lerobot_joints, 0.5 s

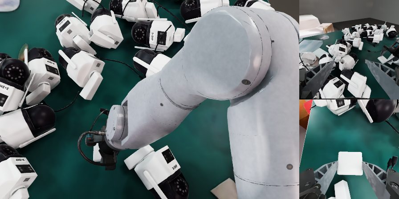R joints 28 -94 -58 -110 109 4 -1, 291 87 89, 4 41 -91, 100 -5 2, 54. L joints -2 54 4 -127 -64 23 -44, 262 403 312, 77 -31 -55, -39 -92 -3, 83. Camera 95 -36 816, 44 -5 -90, -11 -99 0
{"right_j1.pos": 27.7, "right_j2.pos": -93.8, "right_j3.pos": -58.5, "right_j4.pos": -110.4, "right_j5.pos": 109.3, "right_j6.pos": 3.6, "right_j7.pos": -0.5, "right_grip.pos": 66, "left_j1.pos": -2.4, "left_j2.pos": 54.1, "left_j3.pos": 3.9, "left_j4.pos": -127.0, "left_j5.pos": -63.5, "left_j6.pos": 23.2, "left_j7.pos": -44.3, "left_grip.pos": 100}

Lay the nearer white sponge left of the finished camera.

{"right_j1.pos": 26.5, "right_j2.pos": -97.7, "right_j3.pos": -56.4, "right_j4.pos": -110.4, "right_j5.pos": 112.0, "right_j6.pos": 3.7, "right_j7.pos": -1.9, "right_grip.pos": 19, "left_j1.pos": -2.4, "left_j2.pos": 54.1, "left_j3.pos": 3.9, "left_j4.pos": -127.0, "left_j5.pos": -63.5, "left_j6.pos": 23.2, "left_j7.pos": -44.3, "left_grip.pos": 100}
